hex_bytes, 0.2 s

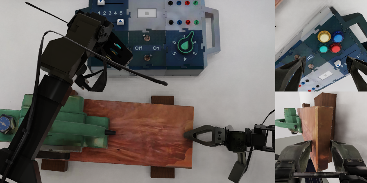R 141 845 32, -91 40 7, 40 92 -2, 40. L -68 731 239, 7 99 15, -73 -5 68, 68. Camera 907, 0 98 17, 100 0 0

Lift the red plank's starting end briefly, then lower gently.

8037347BD76B7EE7F2FFF8027FF80A800800800002
